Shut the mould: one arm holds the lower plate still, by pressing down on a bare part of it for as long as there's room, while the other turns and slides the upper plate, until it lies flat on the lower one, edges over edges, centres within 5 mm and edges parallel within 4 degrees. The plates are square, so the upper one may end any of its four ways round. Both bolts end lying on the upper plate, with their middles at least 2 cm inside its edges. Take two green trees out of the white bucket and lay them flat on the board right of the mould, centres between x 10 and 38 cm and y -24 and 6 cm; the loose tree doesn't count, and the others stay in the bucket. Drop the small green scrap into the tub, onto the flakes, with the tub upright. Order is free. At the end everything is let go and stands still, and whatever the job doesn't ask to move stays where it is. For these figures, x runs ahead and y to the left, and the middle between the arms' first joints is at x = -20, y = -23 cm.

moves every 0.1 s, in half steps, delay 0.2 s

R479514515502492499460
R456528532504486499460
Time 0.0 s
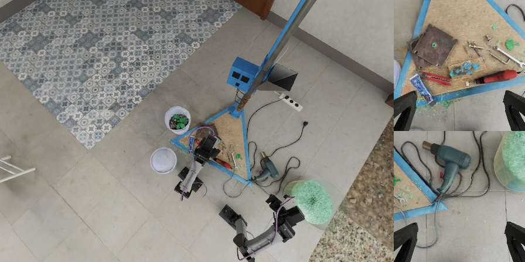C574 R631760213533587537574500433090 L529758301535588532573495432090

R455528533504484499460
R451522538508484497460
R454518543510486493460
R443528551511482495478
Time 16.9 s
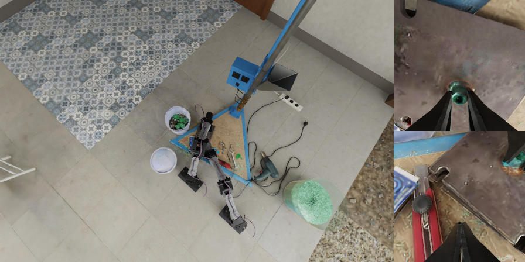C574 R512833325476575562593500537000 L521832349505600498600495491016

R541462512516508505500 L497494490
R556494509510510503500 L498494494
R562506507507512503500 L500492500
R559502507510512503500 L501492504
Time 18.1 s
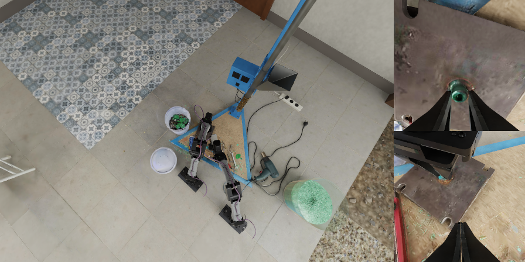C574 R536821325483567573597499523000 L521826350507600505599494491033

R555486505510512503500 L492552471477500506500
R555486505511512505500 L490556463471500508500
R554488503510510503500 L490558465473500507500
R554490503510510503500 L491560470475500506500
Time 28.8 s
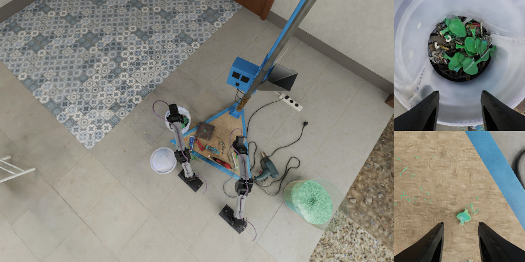C574 R593832315522592534586499449035 L462785356499597525597495523045

R500492503 L483504562554522513500
R501494502 L481488580563524516500
L482484592569526517500
L479496601565526515500
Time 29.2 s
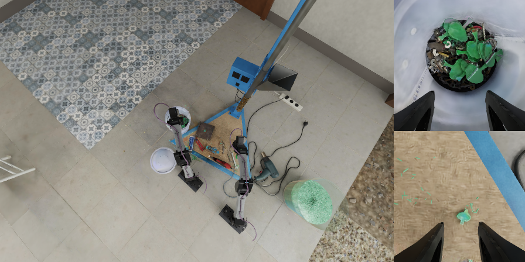C574 R593831315522591534586499449035 L460793358498594535599496516053

L477506605561524515500
L482496592550520511500
R505508504495500504500 L485518585536514509500
R512518506492500506500 L489546577521510505500
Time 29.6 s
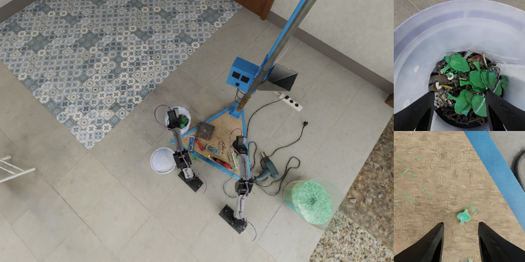C574 R593831315522591534586499449035 L457795368497582557600500505053

R512526506490500507500 L491562563511508502500
R509572489483500507500 L494574544507506500500
R504612468473500507500 L497564534511504502500
R498612467475500506500 L500542527514504502500
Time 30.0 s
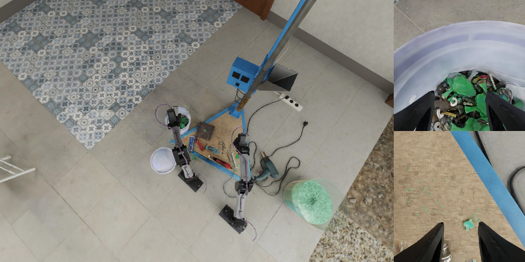C574 R595822321521589541585503448035 L455804376498578562600502501053

R494602475479498505500 L501552519510504500500
R496590481484498505500 L502560513507504500500
R497576490488498504500 L504552512
R498572494490500503500 L503552508
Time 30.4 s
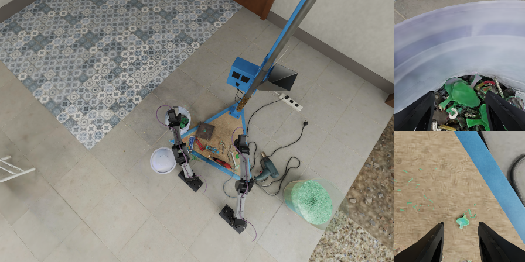C574 R595828317520592535585501448035 L455808378497576565600503501053

R498568494490500503500 L503546508
R498572494490500503500 L503544508
R498572494490498503500 L505542506
R498572494490498503500 L504540505
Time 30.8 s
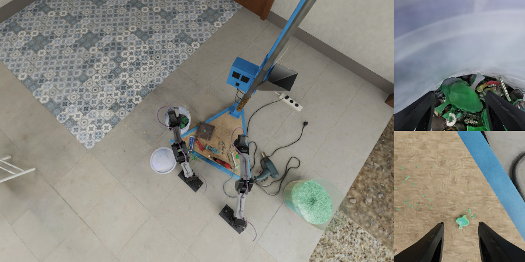C574 R595830317520592534585501448035 L454814379497575566600503501053

R498574494491500501500 L505536504
R497576492490500503500 L505534504
R499576491490500503500 L506536501
R499568491490500503500 L506540501
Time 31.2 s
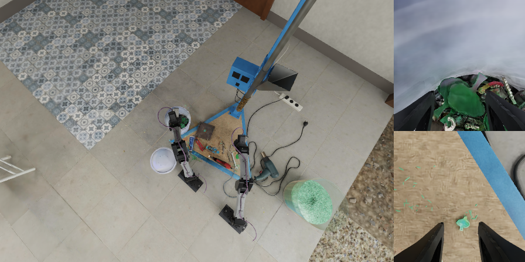C574 R595831317520592534585501448035 L454817379497575567600503501053

R497568490490498503500 L507538500
R497570490488498504500 L506534501
R498568487488500504500 L506528501
R497558490490500503500 L506522501
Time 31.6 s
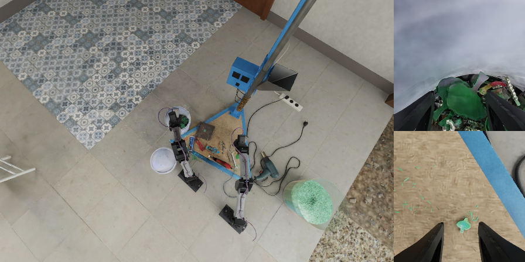C574 R595831318520592535585501448035 L454819379497574567600503501053

R500538493494500502500 L507522500
R500514497 L507522500
R502508499 L506522498
R500508497 L504514499
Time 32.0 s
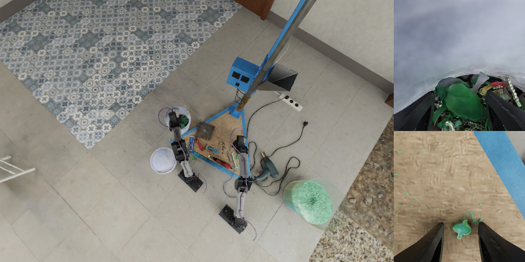C574 R594838316519593531586500448035 L454820380497574567600503501053

R500508497 L503506500
R501508494
R502506496
R501508494
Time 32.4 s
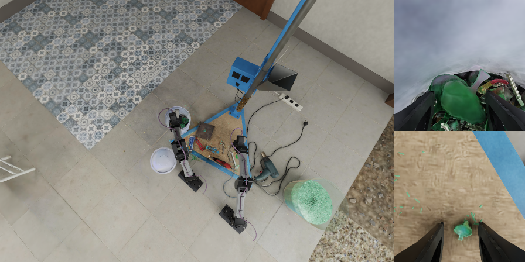C574 R594838317519593531586500448035 L455822380498574567600502500053

R501508494
R499506496
R501508494497500500495 L500500500497500500495
R501508494497500500495 L500500500497500500495
R499508496497500500493 L500500500497500500493
R499506496497500500493 L500498500499498498493
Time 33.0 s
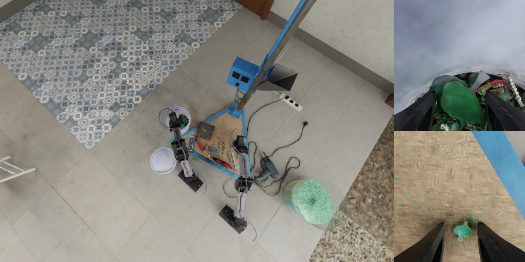C574 R595838317519593531585500448032 L455822380499574567600502500050

R499506496497500500493 L500500500499498498493
R496506495496500501493 L499500498497498500493
R496506495497498502493 L499500498497500500495
R496506495497498502493 L500500500500500500495
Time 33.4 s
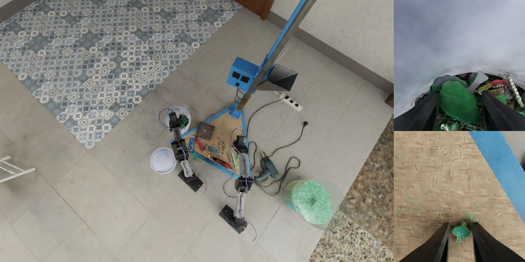C574 R595838317520593532585500448022 L455822380499574567600503499043

R496506495496500501493 L500500500500500500506
R498506494496500501495
R498506494497500500495
R498496494497500500506 L500488500
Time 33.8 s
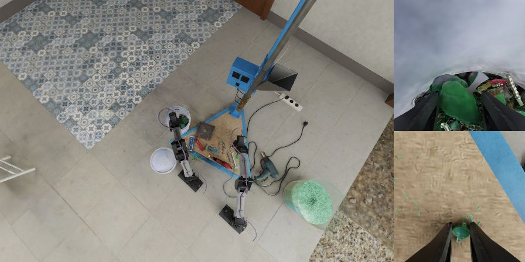C574 R595838317520593531585500448018 L455822379499575567600502499043

R498488494 L500478500
R498478494 L500460500
R498466497 L500442500
R499446498502500499500 L500416503
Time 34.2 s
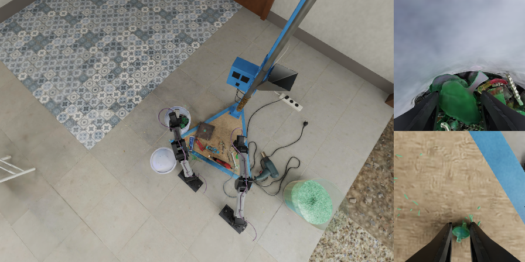C574 R595838317519593531585500448018 L455822379499575566600502499043

R500426503506500498500 L498392504507500503500
R500406507512500499500 L498358504510500503500
R502384513516500498500 L498336504511500505500
R502368516522500496500 L498328501510500503500
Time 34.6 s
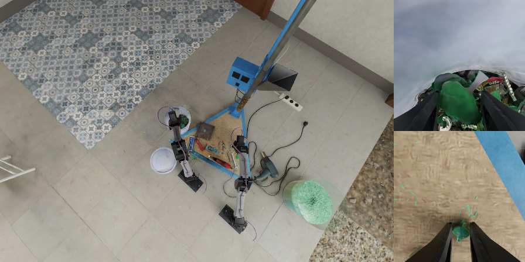C574 R594838314518595526586498448018 L455818379500578563600501499043

R504354519526500496500 L501336494507500503500
R505354516526500496500 L503358488
R505348516528500494500 L506378481
R505366516525500494500 L505414479
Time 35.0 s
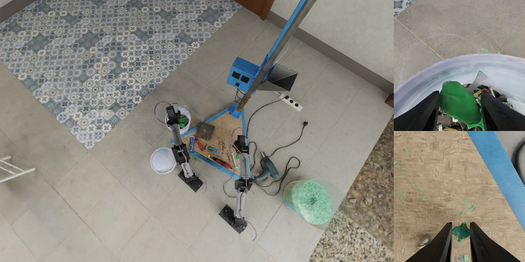C574 R594831314518595527586499448018 L454796382499575566600502499043

R505384516524500495500 L505442479
R505400516521500495500 L506460481
R505404516519500496500 L503460488
R505404516521500495500 L503454493510500503500
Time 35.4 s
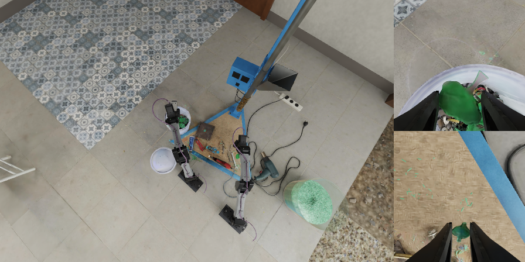C574 R594825314518594530586500448018 L455788381499577564600501499043

R504408519521500495500 L502452496511500505500
R504430512516500495500 L500454497511500505500
R504444512514500495500 L500468497507500503500
R505460511510500497500 L500488500
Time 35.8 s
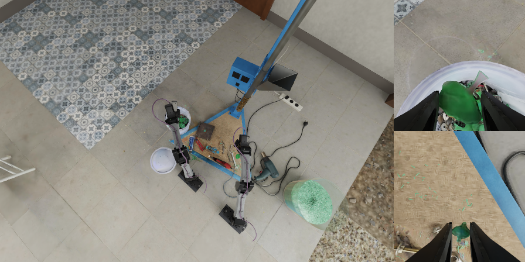C574 R594819315518593533586502448018 L455786380499576565600501499043

R504478509506502498500 L500508503
R504496505 L500512503
R501508502 L500512503
R500528493493500500500 L498512504
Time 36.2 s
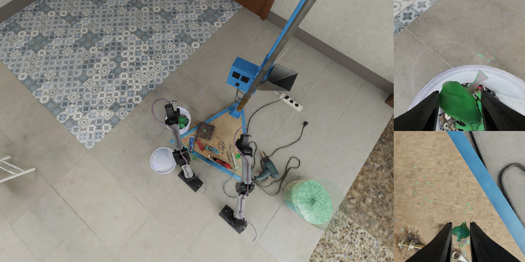C574 R595811317519590540586504449018 L455781379499574567600502499043

R498526494493500500500 L498512504
R499524496 L500510503
R500518497 L500510503
R502518499 L497510502
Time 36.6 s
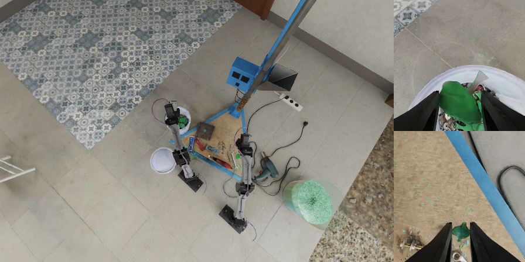C574 R595811317520590539586504449018 L455781379499574567600502499043

R500520497 L497510502
R498520497 L498510501
R499512498 L500506503
hold
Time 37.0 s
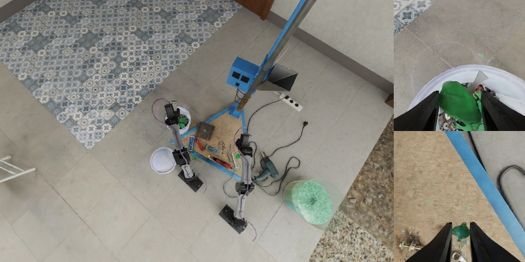C574 R595812317520590539586503448018 L455782379499575567600502499043

hold
R500494500
R500494503
R500494503
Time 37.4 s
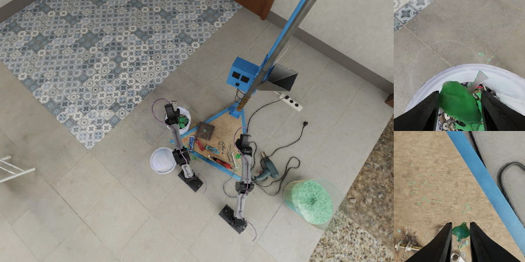C574 R595814316520591537586503448018 L455783379499575566600502499043

R519484486 L527498490503508500500
R539478469500502500500 L555500480503518500500
R558466453499504498500 L578502468501526502500
R572420463513504498500 L599486463504534499500
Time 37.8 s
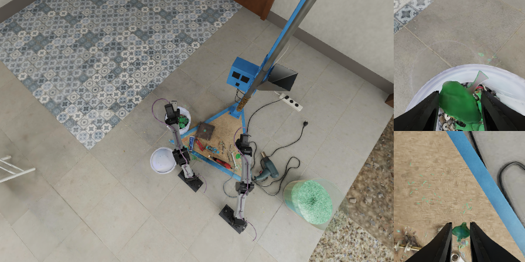C574 R596819312519593531586500448018 L456786379499576565600502498043

R574396469519502496500 L606462465510538500500
R549406482520500498500 L580456474513530501500
R543420481516498498500 L577462474512530499500
R543438471510498500500 L581476469509532499500
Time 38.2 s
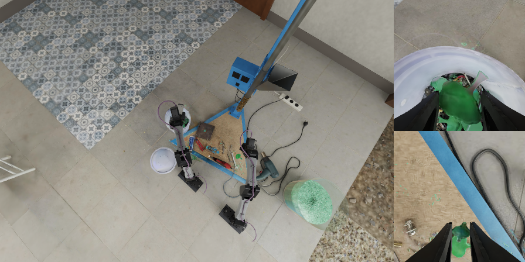C574 R607814305522593529583498445018 L468788374508578563599502485043

R550444456506500501500 L595484461506536498500
R539444465508500501500 L581482466506532498500
R546436462510502500500 L583478467508532497500
R548434460512502499500 L581482466508532497500
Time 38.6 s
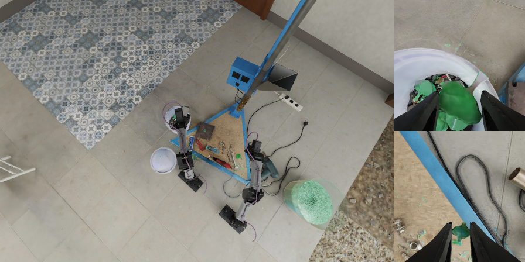C574 R616809299523593529582497443018 L481788370517577561595502470043

R553434454510502500500 L591488459508536497500
R541440465512502499500 L579486465508532497500
R546440464512502499500 L579488465508532497500
R544444458509502499500 L580492464508532497500
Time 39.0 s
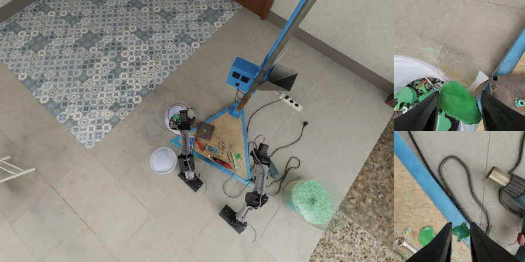C574 R624805293524593528580497440018 L491789367525577559591502459043

R552442453509504499500 L591500459506536495500
R537446463510502500500 L577494464506530495500
R543444457508504501500 L576496465506532495500
R542446452507504500500 L575500463508532494500
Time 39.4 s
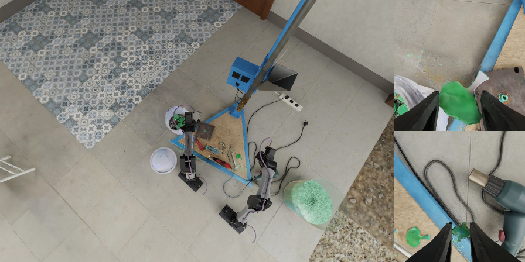C574 R634801286526592528577497436018 L504793362534577554583502444043

R548446443506504501500 L586506458506536495500
R536450454506502501500 L572502463506530495500
R536448451506504501500 L571502466506532495500
R538448450506504501500 L571508466508532494500
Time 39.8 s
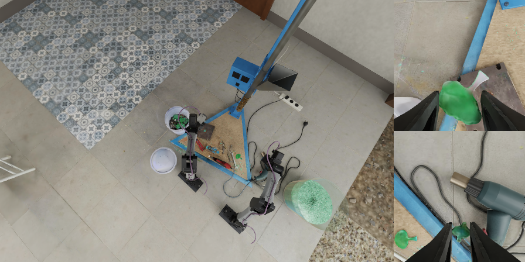C574 R642798280528592527574497433018 L513797358540577549576502435043

R546442444507504500500 L582518460506536495500
R534440458509502499500 L570514464504532495500
R540432456510504497500 L570516464504532495500
R543430457512504496500 L569526465503532493500
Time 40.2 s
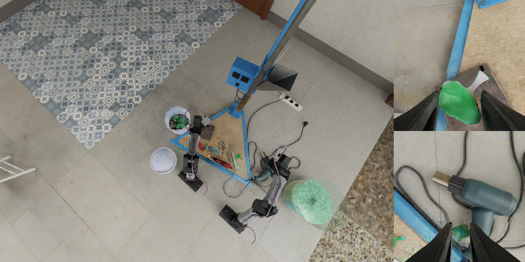C574 R652797271528593524571497429018 L525800354548576543564503424043

R550428449510506497500 L578542458499536496500
R533436461510502497500 L566538462496532495500
R538438457508504497500 L568540461496532495500
R539446455506504498500 L570540460498532494500
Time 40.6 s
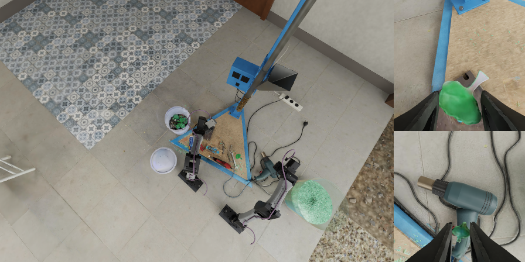C574 R661792264530592524567498426018 L535804351554575538553504415043

R547444449506506498500 L579548455496536495500
R533460461506502501500 L567542456496530495500
R537476456504504502500 L564542456496530495500
R540490456501504504500 L566540458498532494500
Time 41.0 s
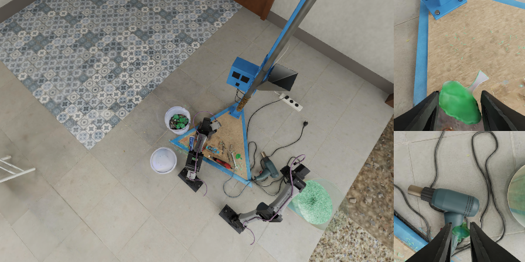C574 R668785258534591525564498423018 L543809348558575531543504410043

R551490451502506503500 L574546456496534495500
R539492465 L561540458495530496500
R540494459503506500500 L550534464496524495500
R542492460503506500500 L541524475500520493500
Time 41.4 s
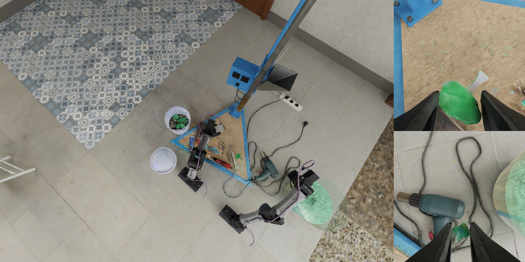C574 R677781250536590524559497419018 L553816343561576522530504405043

R556490457505508496500 L544528478500518493500
R542494470506504498500 L535524477498516494500
R545498460505506496500 L534528475498514494500
R551496461506506495500 L529528479498510494500
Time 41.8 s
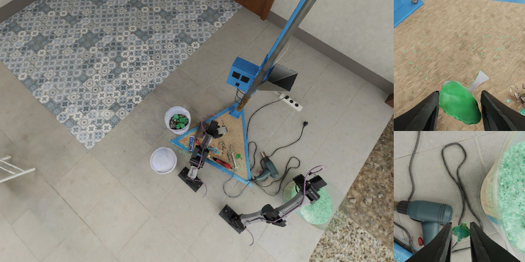C574 R687780241540589522553497415018 L559822341563576517522504403043

R563496457509510491500 L528538477498508494500
R552494472509506491500 L521536475495508496500
R557496469511508487500 L517538473495506496500
R562496470511508485500 L512536476495504496500
